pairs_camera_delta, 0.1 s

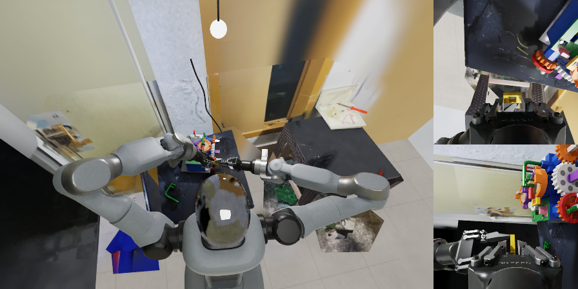R 5 89 1133, -93 -8 35, 26 52 81, 21. L -9 92 1128, 58 29 76, -41 -70 58, 33. Camera 1247, -2 -54 -84

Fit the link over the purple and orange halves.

R: position x=+5 y=+1 z=-2 rotation rx=+0.0 ry=+0.1 rz=-0.1 grip=-1 | L: position x=+0 y=-1 z=+0 grip=-15
